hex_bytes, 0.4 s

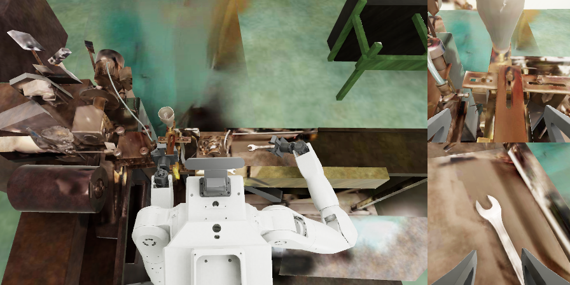R 321 1311 645, -66 65 38, 38 -15 91, 43. L -255 1205 579, -5 39 92, 100 0 5, 89. Camera 1397, 0 89 46, 100 0 0

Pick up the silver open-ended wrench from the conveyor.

7008BB8529D280172D81E80080080080080080002D
